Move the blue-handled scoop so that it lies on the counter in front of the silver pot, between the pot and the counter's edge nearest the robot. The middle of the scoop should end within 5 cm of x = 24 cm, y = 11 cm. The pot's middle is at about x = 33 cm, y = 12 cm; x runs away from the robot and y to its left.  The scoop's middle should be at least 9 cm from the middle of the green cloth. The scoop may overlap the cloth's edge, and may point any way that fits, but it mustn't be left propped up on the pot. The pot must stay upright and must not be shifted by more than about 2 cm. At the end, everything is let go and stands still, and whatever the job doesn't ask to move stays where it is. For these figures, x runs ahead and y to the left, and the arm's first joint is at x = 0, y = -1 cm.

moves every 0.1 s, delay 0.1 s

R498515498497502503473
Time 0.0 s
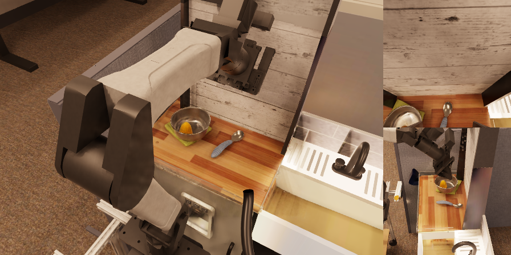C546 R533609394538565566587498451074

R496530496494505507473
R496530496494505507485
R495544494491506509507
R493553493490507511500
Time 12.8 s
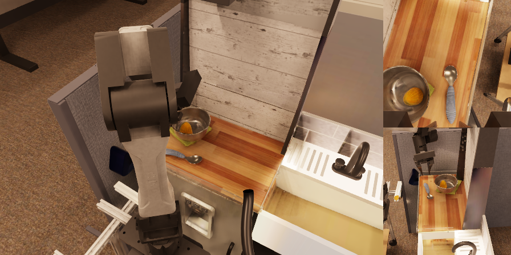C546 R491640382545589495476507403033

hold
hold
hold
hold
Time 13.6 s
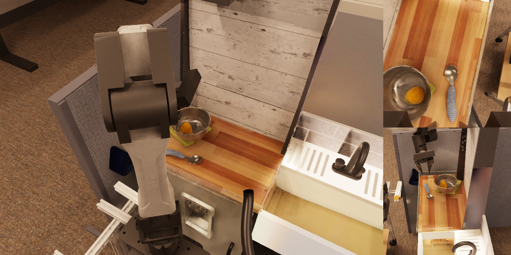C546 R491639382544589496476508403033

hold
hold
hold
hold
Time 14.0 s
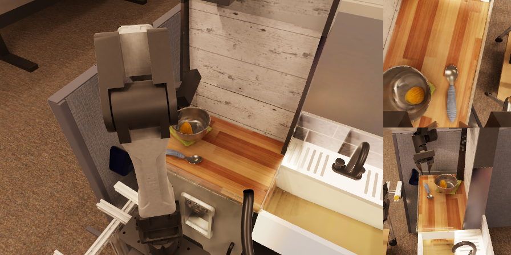C546 R491639382544589496476508403033

hold
hold
hold
hold
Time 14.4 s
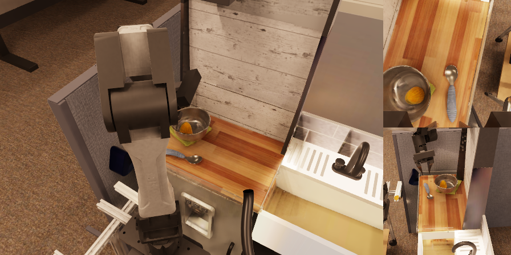C546 R491639382544589496476508403033

done
